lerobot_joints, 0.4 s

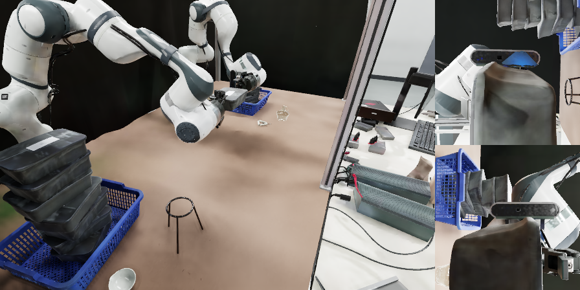R joints 32 29 -13 -106 98 97 134, 529 -50 295, -18 98 -9, -1 9 100, 48. L joints -41 23 20 -120 -113 98 -128, 521 63 310, 2 -100 1, 1 -1 -100, 88. Camera 948 -853 630, -42 75 -51, 87 49 0
{"right_j1.pos": 32.2, "right_j2.pos": 29.1, "right_j3.pos": -12.5, "right_j4.pos": -106.1, "right_j5.pos": 98.0, "right_j6.pos": 96.9, "right_j7.pos": 134.2, "right_grip.pos": 55, "left_j1.pos": -41.3, "left_j2.pos": 22.5, "left_j3.pos": 20.0, "left_j4.pos": -119.6, "left_j5.pos": -113.4, "left_j6.pos": 98.4, "left_j7.pos": -128.3, "left_grip.pos": 100}

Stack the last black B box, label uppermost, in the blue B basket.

{"right_j1.pos": 32.8, "right_j2.pos": 28.8, "right_j3.pos": -12.4, "right_j4.pos": -106.4, "right_j5.pos": 98.7, "right_j6.pos": 97.2, "right_j7.pos": 134.1, "right_grip.pos": 9, "left_j1.pos": -42.3, "left_j2.pos": 24.4, "left_j3.pos": 19.7, "left_j4.pos": -117.7, "left_j5.pos": -113.7, "left_j6.pos": 99.3, "left_j7.pos": -129.3, "left_grip.pos": 100}
